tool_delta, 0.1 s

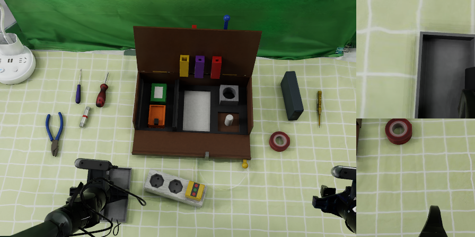R 354 852 213, 3 82 57, 100 1 -6, 47. L -192 1003 266, 3 88 47, 100 0 -5, 11. Camera 1027, 0 91 42, 100 0 0

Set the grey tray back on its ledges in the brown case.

R499500502500499500501 L510501480500500501489
